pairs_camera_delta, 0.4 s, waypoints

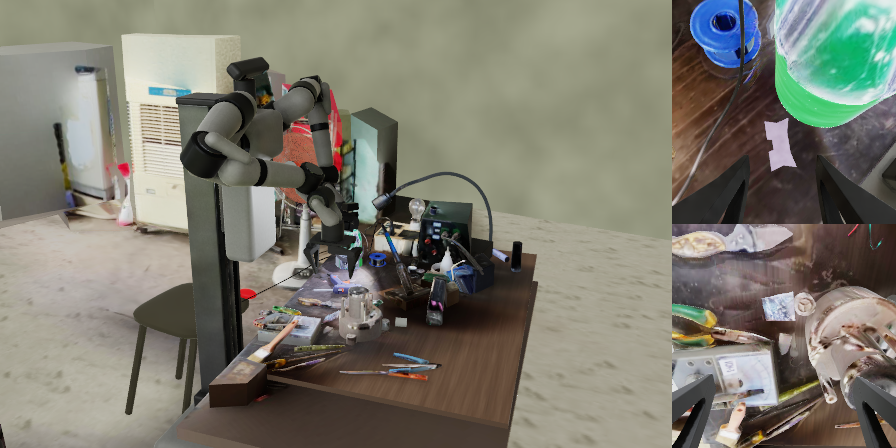R -7 120 1649, 1 94 35, 94 10 -32, 89. L 40 60 2120, 26 92 -29, -91 13 -40, 42. Camera 823, 0 -94 -34

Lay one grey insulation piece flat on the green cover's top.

R: position x=+0 y=+0 z=+0 grip=+1 | L: position x=+5 y=+25 z=+5 rotation rx=+0.1 ry=-0.3 rz=-0.8 grip=-1
